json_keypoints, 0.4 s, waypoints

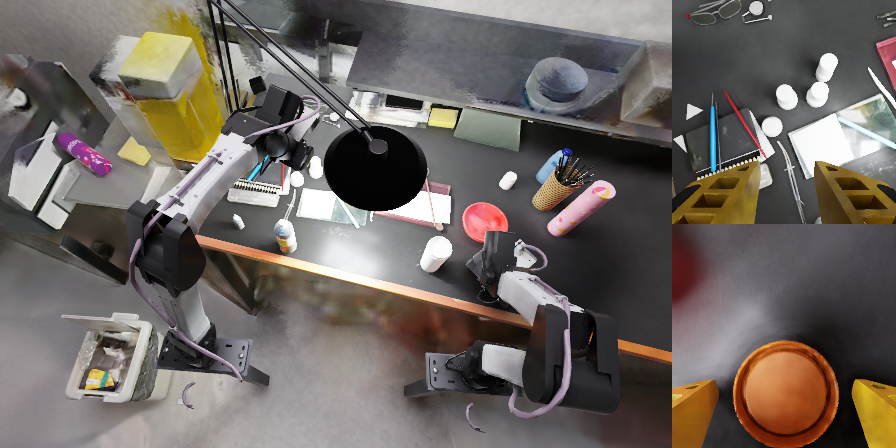R 236 -390 17, 32 -39 -86, -76 -65 1, 85. L 448 130 214, 53 -18 -83, -46 -88 -10, 34. Camera -99 -1 908, 46 3 -89, 7 -100 0
{"right": {"points": [197.2, -343.0, 120.2, 276.2, -355.6, 16.4, 195.8, -424.0, 17.1]}, "left": {"points": [384.7, 151.3, 313.1, 435.8, 106.0, 210.9, 460.4, 153.3, 216.3]}}

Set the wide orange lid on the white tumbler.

{"right": {"points": [197.8, -343.1, 119.0, 276.3, -354.2, 14.5, 195.7, -422.6, 14.7]}, "left": {"points": [384.8, 151.5, 313.1, 435.6, 105.6, 210.9, 460.6, 153.7, 216.2]}}
